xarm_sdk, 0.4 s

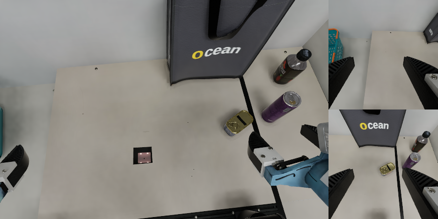R 196 -280 319, 76 1 -65, 2 -100 2, 95. L 214 286 328, 78 0 -62, 1 -100 1, 95. Camera 120 -39 699, 38 -3 -92, -11 -99 -1
right.set_servo_cartesian([196.2, -280.2, 318.5, 178.6, -49.3, 2.3])
right.set_gripper_position(850)
left.set_servo_cartesian([213.9, 286.2, 327.6, 178.8, -51.7, 1.5])
left.set_gripper_position(850)

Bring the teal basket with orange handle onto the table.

left.set_servo_cartesian([254.3, 315.3, 314.3, 174.2, -47.5, 12.8])
left.set_gripper_position(575)
